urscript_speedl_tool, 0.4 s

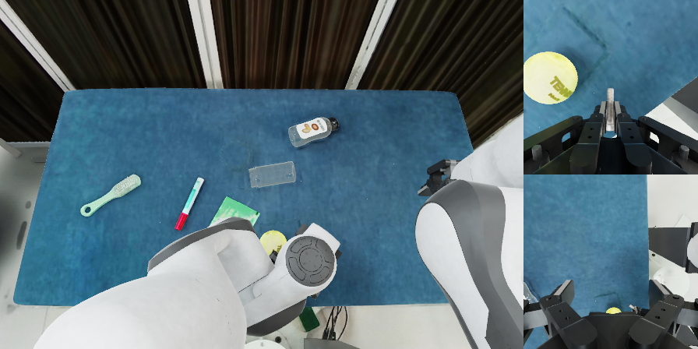R 287 573 141, -1 100 -1, -6 -1 -100, 85. L 77 814 67, 1 100 2, 78 0 -63, 8. Camera 880, 1 93 36, 100 -1 0

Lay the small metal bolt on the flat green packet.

speedl(in_tool([0.000, 0.000, 0.000, 0.00, 0.00, 0.00]), a=5) # right
rq_move(0) # right
speedl(in_tool([0.040, -0.199, -0.044, 0.02, 0.01, 0.00]), a=5) # left
rq_move(255) # left
